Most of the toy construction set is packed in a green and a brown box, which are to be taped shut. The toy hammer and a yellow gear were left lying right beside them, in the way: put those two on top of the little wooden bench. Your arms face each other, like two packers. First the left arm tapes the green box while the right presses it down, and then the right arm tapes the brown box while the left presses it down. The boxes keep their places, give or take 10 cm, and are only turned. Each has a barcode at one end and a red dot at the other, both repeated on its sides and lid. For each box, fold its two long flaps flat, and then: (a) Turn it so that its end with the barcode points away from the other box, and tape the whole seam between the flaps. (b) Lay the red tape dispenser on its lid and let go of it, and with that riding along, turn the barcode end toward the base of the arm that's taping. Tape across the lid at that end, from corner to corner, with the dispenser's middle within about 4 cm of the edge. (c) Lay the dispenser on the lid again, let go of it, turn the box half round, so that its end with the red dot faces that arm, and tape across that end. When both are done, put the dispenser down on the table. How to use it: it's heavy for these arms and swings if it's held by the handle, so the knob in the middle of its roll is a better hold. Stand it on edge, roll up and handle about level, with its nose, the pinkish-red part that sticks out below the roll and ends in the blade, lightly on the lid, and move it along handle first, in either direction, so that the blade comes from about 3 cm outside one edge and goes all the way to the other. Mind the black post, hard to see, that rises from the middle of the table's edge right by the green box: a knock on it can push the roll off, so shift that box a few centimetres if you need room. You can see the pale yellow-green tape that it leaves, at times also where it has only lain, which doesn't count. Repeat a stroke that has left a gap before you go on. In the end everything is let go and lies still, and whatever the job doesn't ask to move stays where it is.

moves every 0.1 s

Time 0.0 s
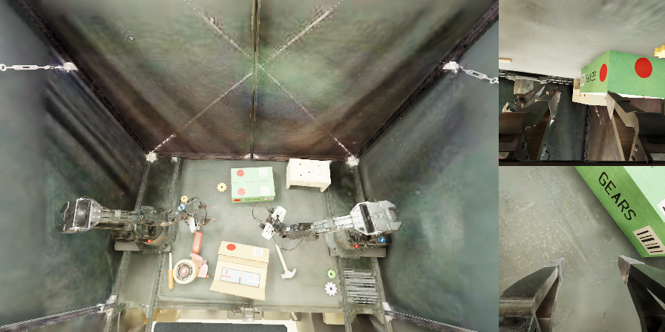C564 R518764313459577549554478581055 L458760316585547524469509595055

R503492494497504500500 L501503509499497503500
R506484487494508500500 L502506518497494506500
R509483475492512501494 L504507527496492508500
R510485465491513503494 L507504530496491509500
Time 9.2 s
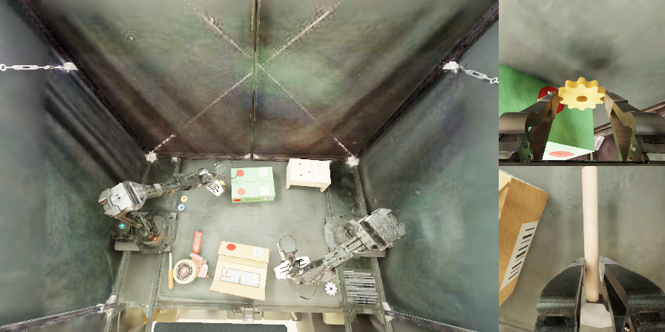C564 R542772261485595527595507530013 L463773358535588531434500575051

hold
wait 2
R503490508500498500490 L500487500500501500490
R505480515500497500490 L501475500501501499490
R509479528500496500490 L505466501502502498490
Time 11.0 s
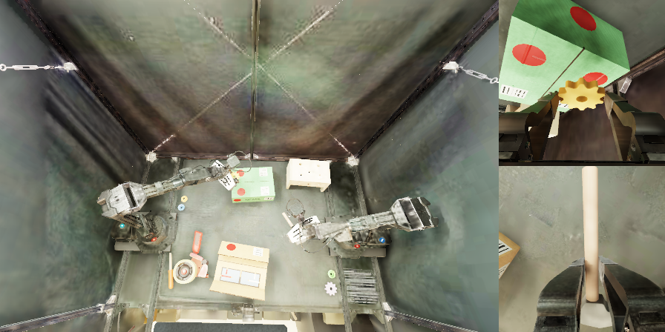C564 R553755296478595522585507552013 L484750360549581533443501582051

R513498531499496498490 L532499501501503497490
R515496540499496498490 L538498501502503496490
R511499529 L528500499502502497490
R512500527499499499490 L528499500502503497490
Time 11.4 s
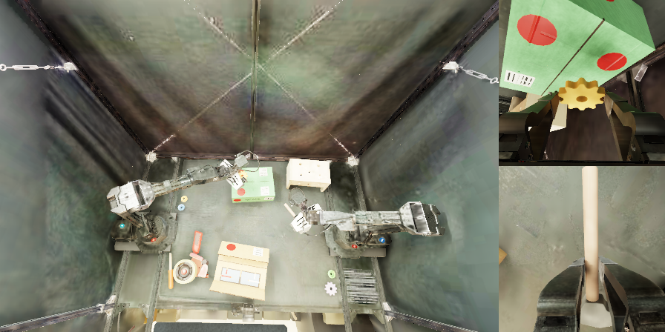C564 R556752307477595521581507558013 L495749360553578533445502584051

R512499530499496499490 L532498501502503497490
R514496539499496499490 L538496501502504496490
R511499529 L528498499501503498490
R509498527499499499490 L528498499502503497490
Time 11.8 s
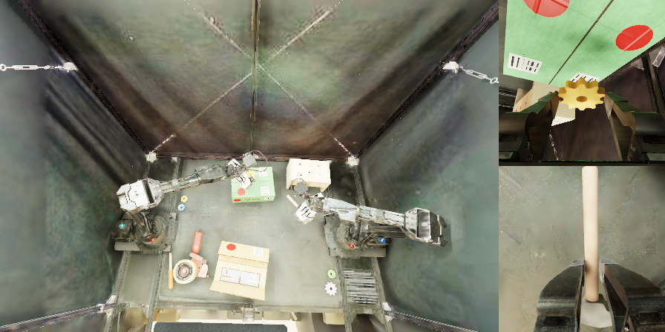C564 R561750317477595519577506563013 L505748361557575533448502586051

R508495529498495499490 L532498501502503497490
R510491539499496500490 L538496501502504496490
R508495530 L528497499502503497490
R507496528498499500490 L527497499502503497490
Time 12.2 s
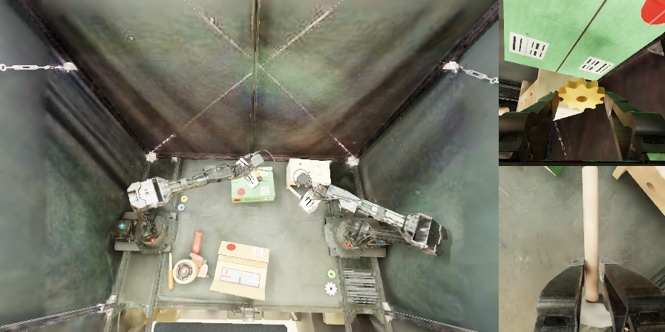C564 R564747327476595519574506567013 L514747362560573533451501587051

R507495531498495500490 L532496500502503496490
R511494540498496500490 L539494500502504496490
R507496530 L528496499502503497490
R506496528497499500490 L528496498502503497490
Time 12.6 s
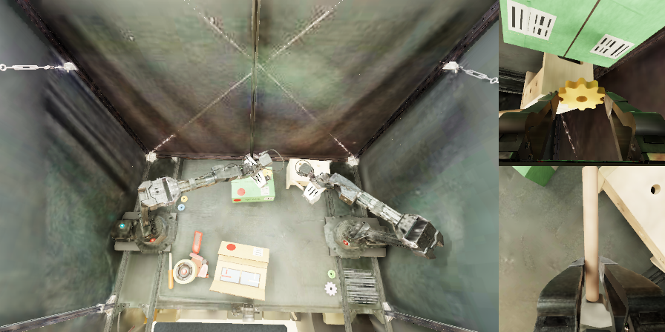C564 R568744338475595517569505572013 L524746363564570532454501589051

R506495531498496500490 L532495500502503496490
R511493540498496500490 L538494500503504496490
R508496530 L527495499502503497490
R507497530498499501490 L527495498502503497490
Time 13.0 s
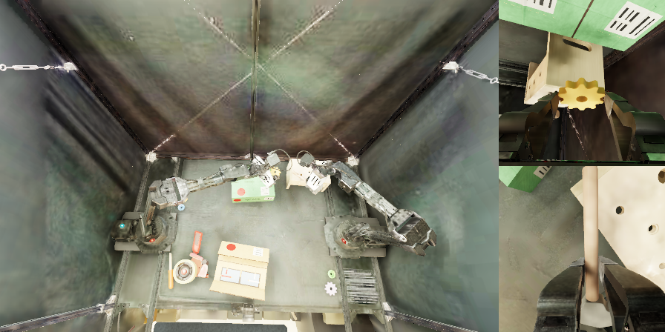C564 R571741348475596515564505577013 L534745363567566532457501590051

R507495533498496501490 L532493499502504496490
R511494540498496501490 L538493499502504496490
R509496530 L527495498502503497490
R507503529498498501490 L529495498502503496490
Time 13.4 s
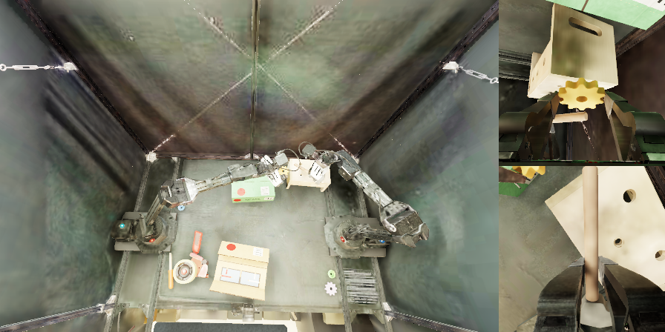C564 R574739359474596512558506581013 L546744364571563531460500592051

R506509531498495501490 L533495499503504496490
R509511534498496501490 L535497500502504496490
R508509526 L526496498502503496490
R504513516498500501490 L519499498501502497490
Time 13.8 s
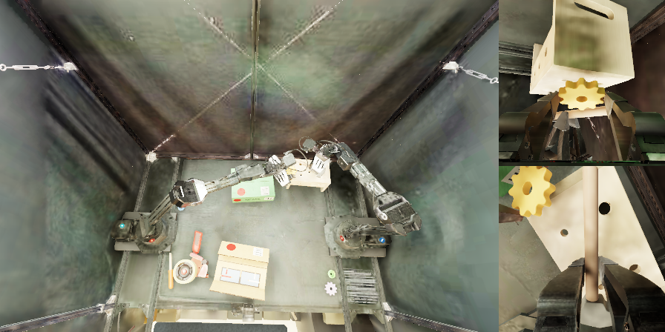C564 R577741368474596510553506584013 L555745365574560530463499593051

R501516510499499501490 L516501498501502497490
R501518509 L514502499
R502518507499500501490 L512501498
R503517505 L510498497
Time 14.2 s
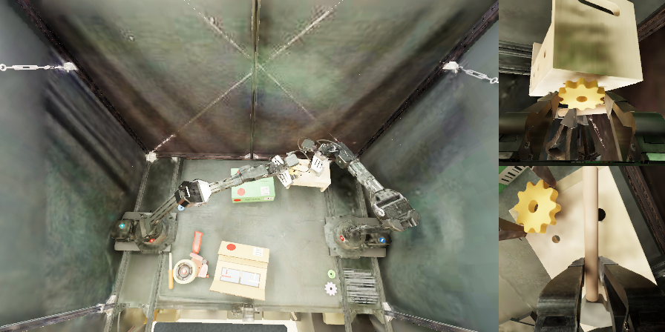C564 R577744370473596510551505586013 L559747366575559529464499593051

R502516502497501501490 L508498496
R502516501497502501490 L506499497
R502516500498502501490 L505500498
R502515500498502501490 L504501498
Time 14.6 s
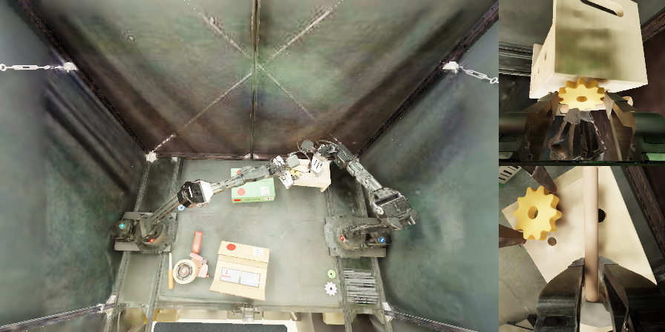C564 R577748370472596510550506587013 L561749366575559529464499593051

R502513500498502501490 L504499498
R502512500498502500490 L503499498
R502510500498502500520 L502500498501501499514
R502508500498502500520 L502499497501501499505
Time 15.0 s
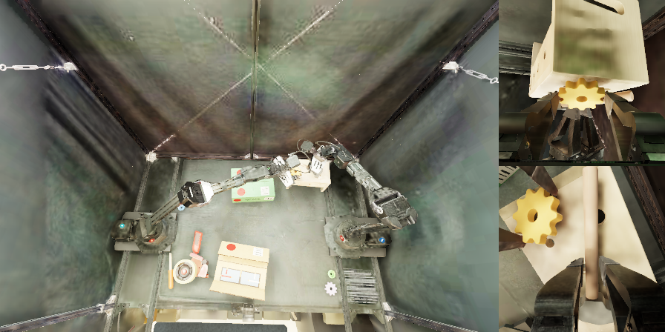C564 R577749371472596510550505586016 L561749366576558529464499593051

R502508500497502500516 L501499497
R502508500497502500500 L500500497
R502506500 L500501497
R501503500 L501499497
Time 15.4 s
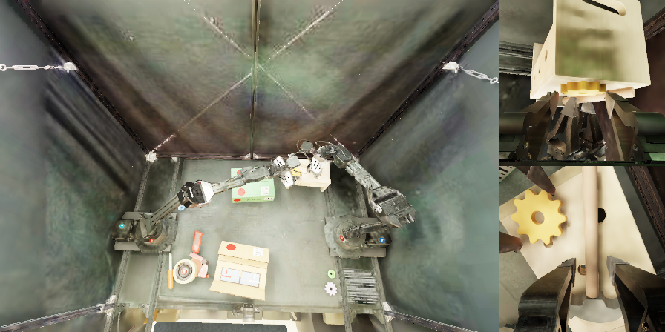C564 R577750371473596508551507586031 L562749366576558529465499594053

L500498498
hold
L500498499
L500498499
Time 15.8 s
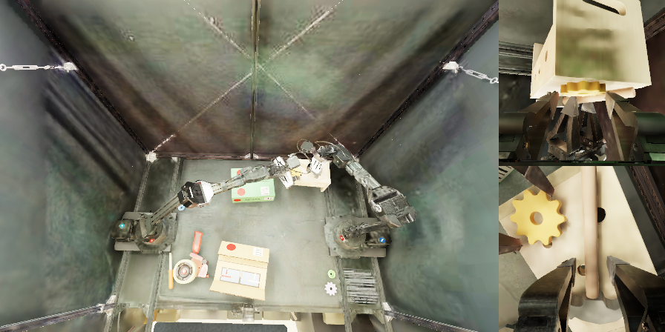C564 R577751371473596508551507586031 L562749365576558529465499594054

L500497499
L500498499
L500498499
L500498499
L500498499
L500498499
hold
L500497500
L500497500
L501498500
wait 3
R500493499 L495492499
R501486499 L491484498
R494477492501499501500 L479478498500503502500
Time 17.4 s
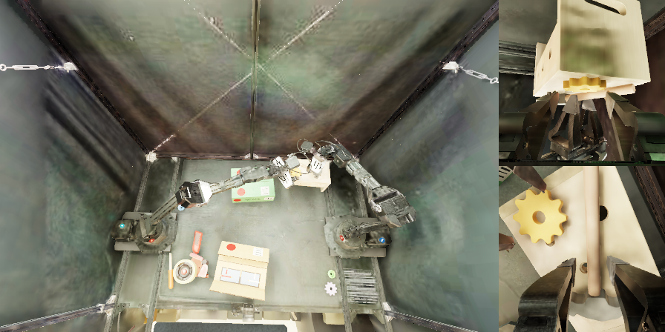C564 R577750370473596506551509585031 L560748364576558529465499594054

R489472484502498501500 L469477500501506505500
R488476486503498501500 L473484502500505505500
R481484479503496501500 L469494510500505506500
R477491473503495501500 L465504513500507508500
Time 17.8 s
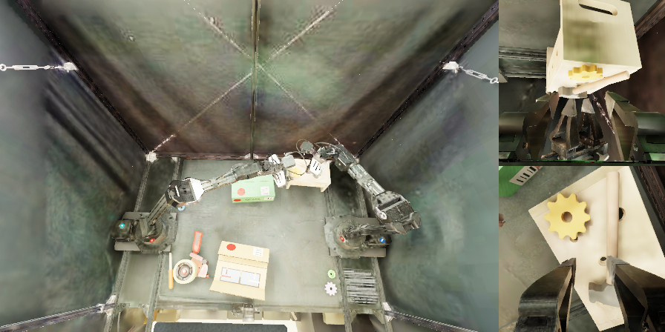C564 R573743364471596508551508586031 L551741361575563522477494597054

R474495466503494501500 L461505514500508509500
R481498474502496500500 L470504514499505506500
R482499474502496500491 L471506512499505506500
R480500471501496500491 L468509510499507508500
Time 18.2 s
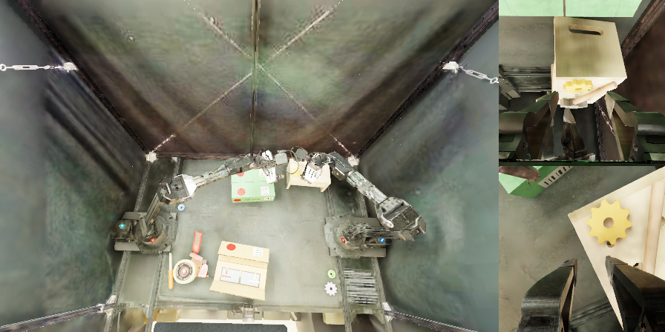C564 R566743355470595508547507588026 L541742364571569515488492599054

R475500465502495501494 L462512511499509509500
R482500473502496501500 L471509512499505507500
R482500473502496501493 L470510513499505507500
R481501472502496500493 L467512510499507508500
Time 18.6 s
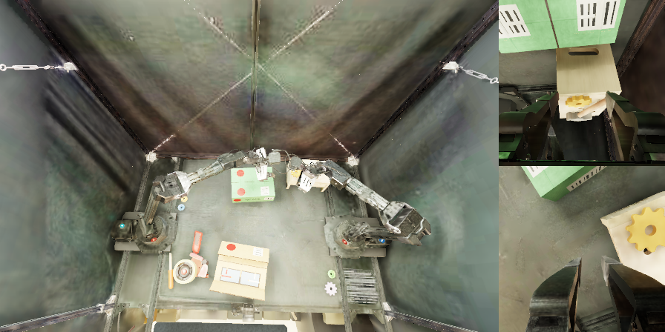C564 R558743345469595508545507589019 L531744366566575508499490600054

R476501466502495500500 L463513510499509509500
R482501473502495500500 L470511512499505507500
R482501474502495501494 L470511512499505507500
R481500472502496501494 L467512510499507508500
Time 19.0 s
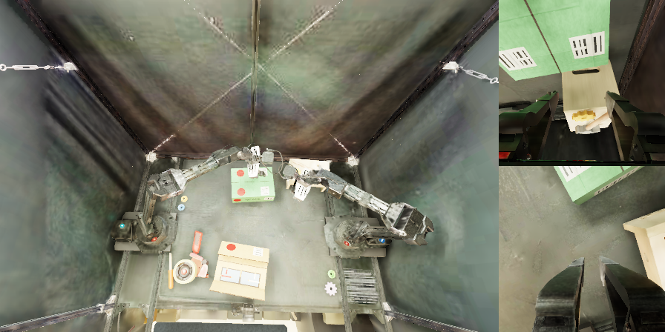C564 R551743336468594508541506591013 L521746368559580502511489599054

R476500466502495501500 L462513510499509509500
R482501473502495500500 L470511510499505507500
R483501475502495500500 L470512510499505507500
R480502473502496500500 L467513509499508509500
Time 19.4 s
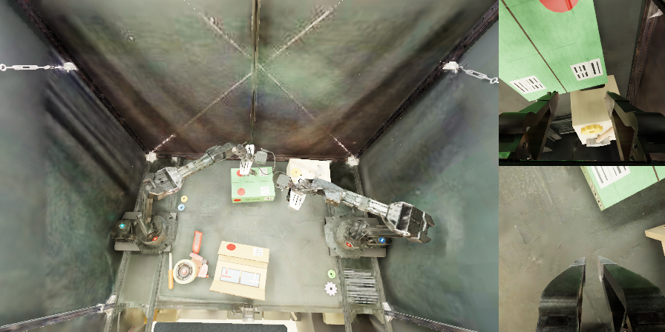C564 R544743326467594508538506592011 L511748369552585497522490597054

R475502467502495501500 L461515510499509510500
R481501474502495501500 L469513510499505508500
R480500476502495501489 L469512510499505508500
R477499474503496501489 L466513509499508509500
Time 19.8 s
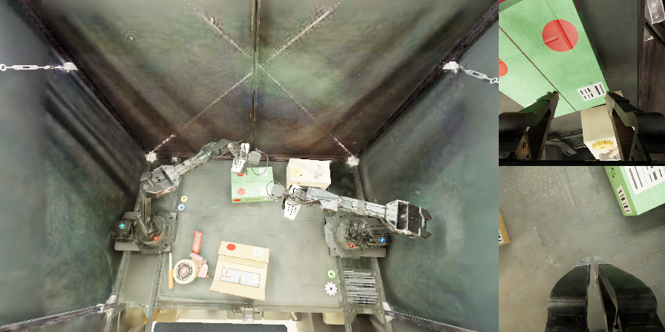C564 R539744318466594507535505594002 L502749371545589493532491594054

R472499468503495501500 L461515509500510510500
R478498475502495501500 L469513509499506508500
R479498476502495502500 L470513508499505508500
R477498475503496502500 L467516507499507509500
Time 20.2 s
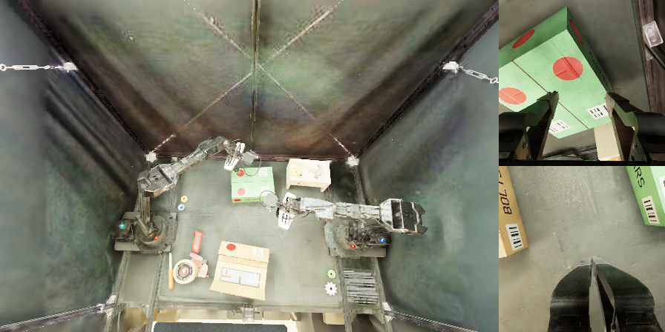C564 R530745307465594507531504595000 L491752373535593490544493589054

R472499468503495502500 L461519508499509510500
R478498474503495502500 L469515508499505507500
R478498475502495502500 L476519506498504507500
R476497473502495502500 L480524503499505507500
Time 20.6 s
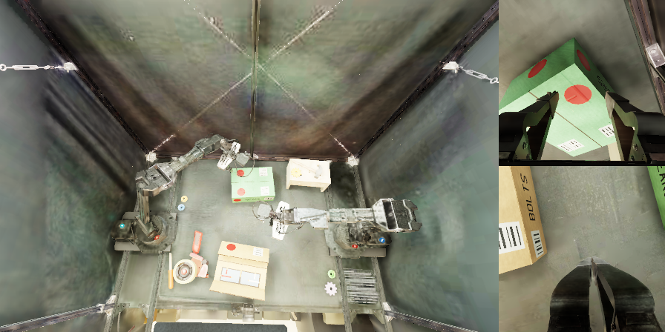C564 R523745298464593507527504596000 L483755375527596488553496585054

R472498467502495502500 L480531501498506508500
R479497474503495502500 L483528501498503506500
R479497474503496502500 L489528501497500504500
R475497473502496502500 L494529500497499503500
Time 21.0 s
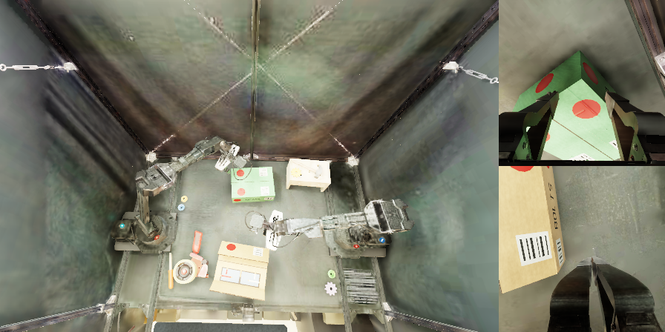C564 R516746289463593507524503597000 L480759375523597488557496582054

R472497466502495502500 L496530499497499503500
R480497473502495502500 L496527499497499503500
R481501474502495502500 L495522499497499503500
R479504472502496502500 L496519498496499502500
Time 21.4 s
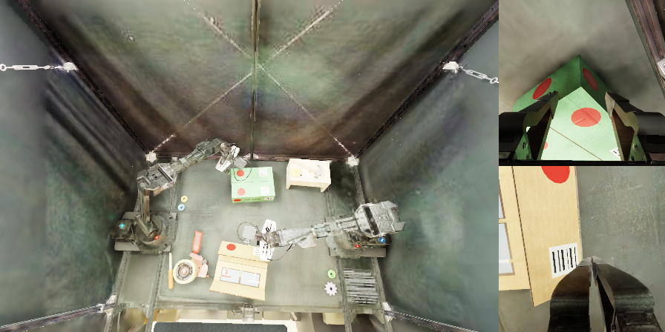C564 R510747280463593506520502598000 L480762375522597489557496582054

R477505468502496503500 L495518498496499503500
R481509465502496503500 L495517498496499503500
R486514467502497503500 L495516498496499503500
R490518472501498502500 L497512498497499502500
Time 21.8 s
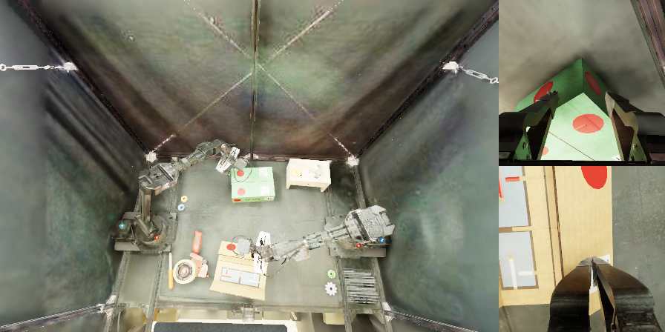C564 R504752270462592506519501598000 L480765375521597487557498582054

R492520476501498502500 L498507499
R494519483501498502500 L498504501
R495519488501498502500 L498502501
R497514492501498502500
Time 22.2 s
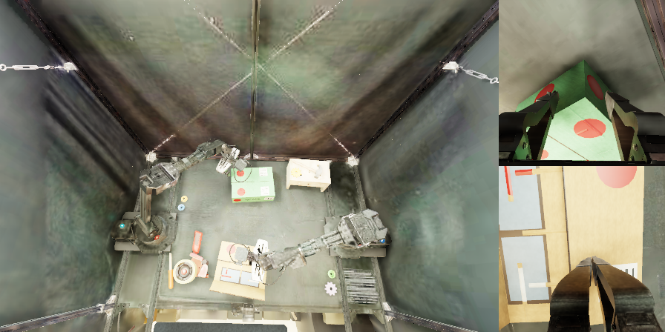C564 R502761263461592506518501598000 L479767375520597486557500582054

R500511495
R501501497
R501495497
R499482488
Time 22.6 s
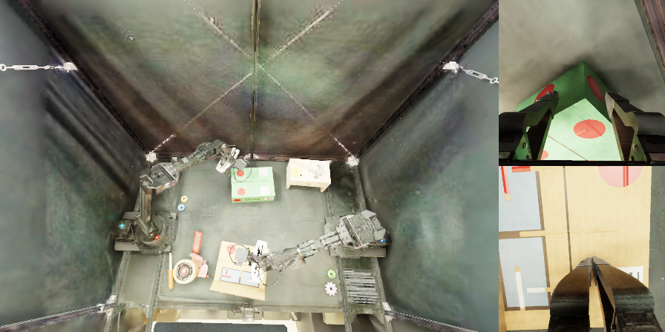C564 R502763263461592506518501598000 L479767375520597486557500582054

R497471478
R495468474501498502500
R494470468501498502500
R493473465
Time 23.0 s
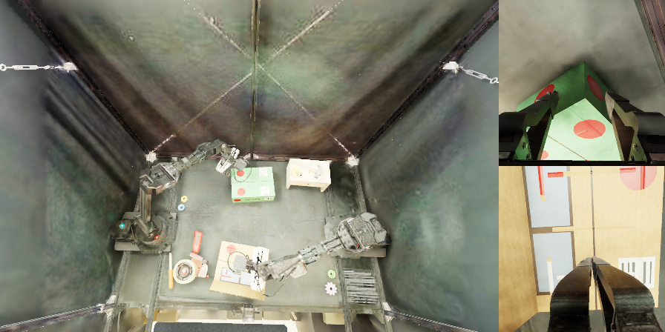C564 R501756256462592507518500598000 L479767375520597486556500583054

R492474461
R495480471500498502500
R494480471500498503500
R493478468
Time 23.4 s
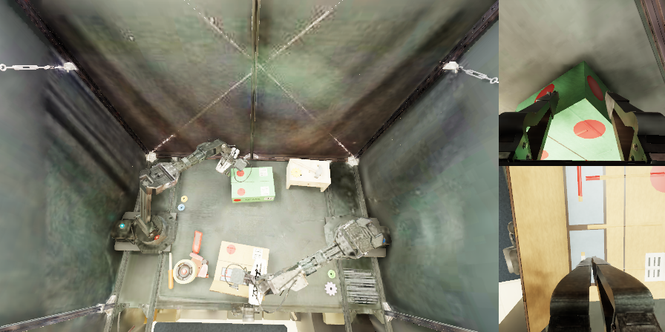C564 R499750244462592506518501598000 L479767375520597486556500583054

R492475462
R495479469
R495487468
R492493465
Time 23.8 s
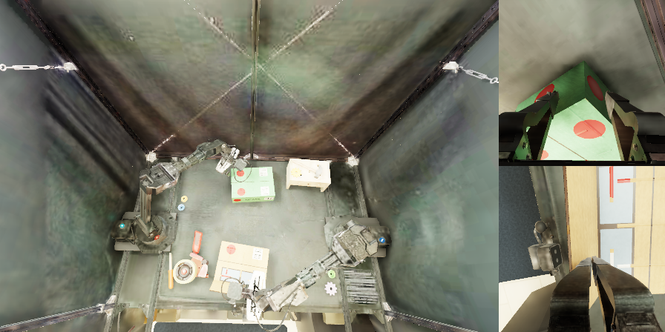C564 R497747233462592506518501598000 L479767375520597486556500583054

R493495467
R497506480501498502500
R499518495
R500507512
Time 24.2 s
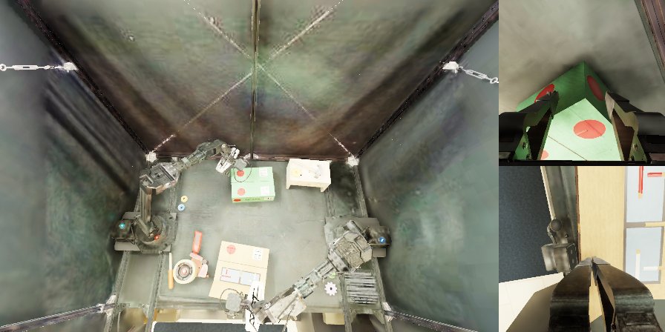C564 R497752226462592506517501599000 L479767375520597486556500583054

R502493523
R503482532
R503476535500500504500
R504482535500500504500
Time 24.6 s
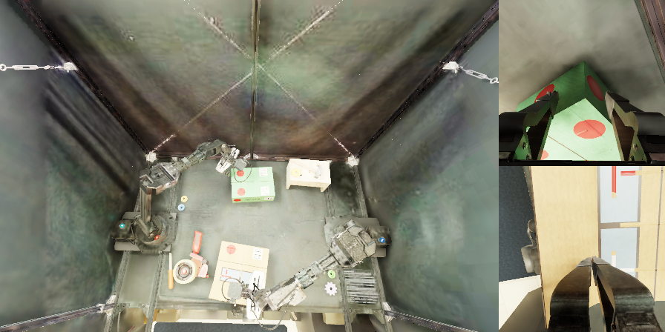C564 R498752236463593507517499598000 L479767375520597486556500583054

R504488534499499504500
R505497532499499503500
R504501530500499503500
R503499520500499503500
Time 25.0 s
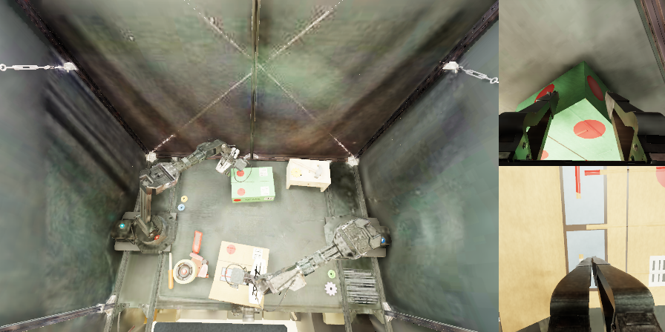C564 R500755246463593507517500598000 L479767375520597486556500583054

R502501514500499503500
R502502510500499503500
R501503511500499503500
R500499509500499503500
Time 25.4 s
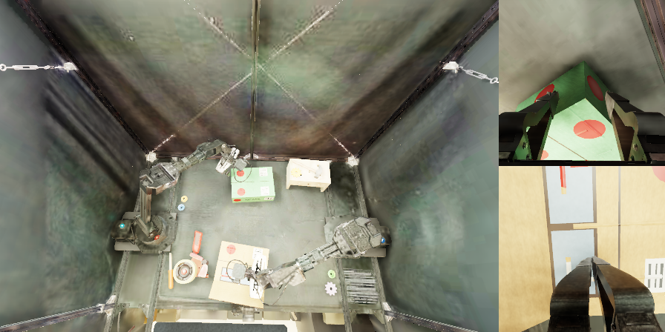C564 R501760250463593506518500598000 L479767375520597486556500583054

R499497507500499503500
R499497505501499503500
R499498504501498503500
R499499504501498503500
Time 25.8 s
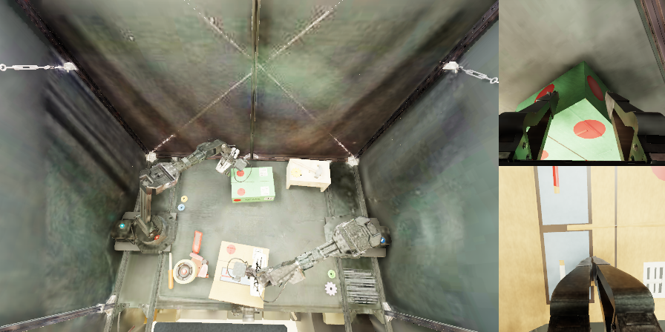C564 R501762251462592506517500599000 L479767375520597486556500583054

R499500504
R499499504
R500500504
R501501505
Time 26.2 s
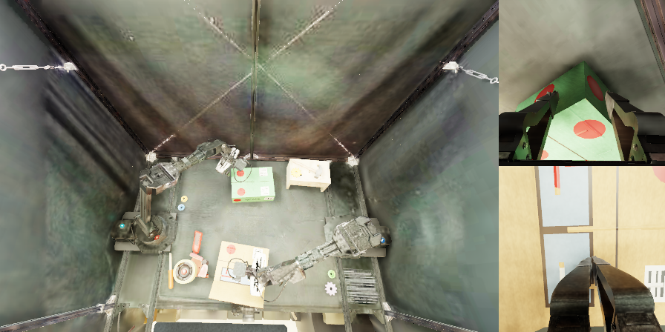C564 R500763251461592506516501599000 L479767375520597486556500583054

R501499504
R501500504
R501500505
R501500504
R501500504
R501500504
R501500504
R501499504
R501499504
R501499504
R501499504
R501500503
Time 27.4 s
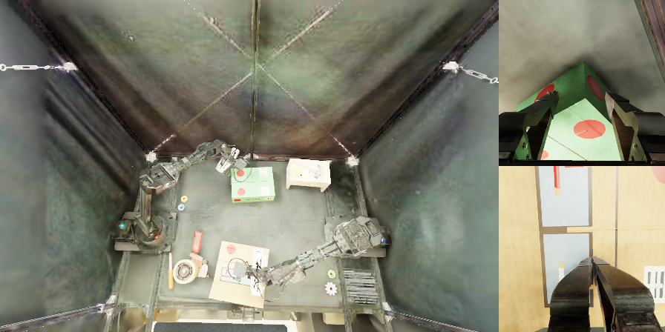C564 R500763251460591506516501599000 L479767375520597486556500583054

R501500503
R500499502
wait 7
R500491499
R501483497
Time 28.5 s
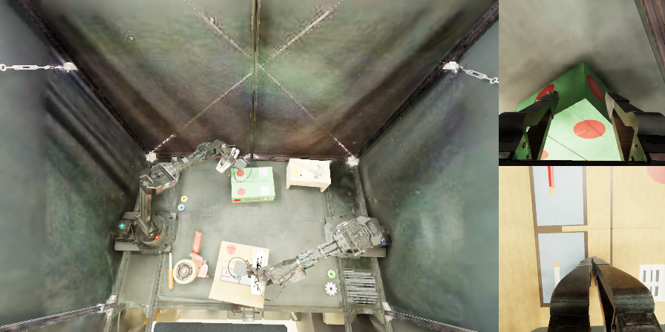C564 R501763253461592507517499599000 L479767375520597486556500583054

R501468483504500503500
R499453466508498506500
R500446446510496509500
R503448435511494509500
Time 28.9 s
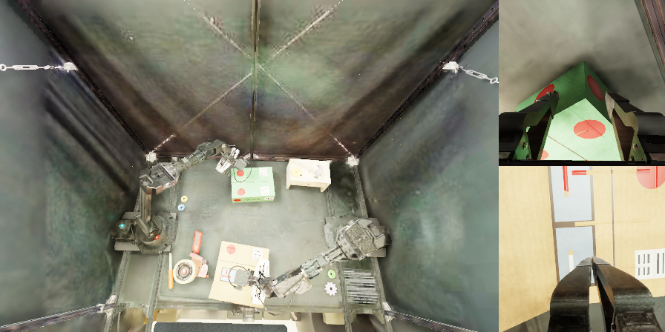C564 R502751245459589518518489598000 L479767375520597486556500583054

R503461438511495508500
R501473445510496506500
R499478450509497506500
R496487451508497506500
